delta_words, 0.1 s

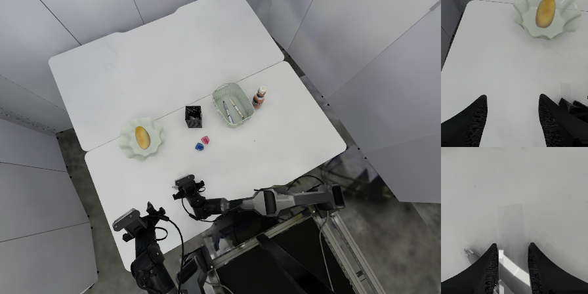R -151 908 51, -43 78 46, 87 22 44, 29. L -257 703 -56, -38 76 52, 81 0 59, 50. Camera 924, 2 97 24, 100 -2 0

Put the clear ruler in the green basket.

R right 3 up 7 away 3 tipaway 0 close 29 L right 0 close 1
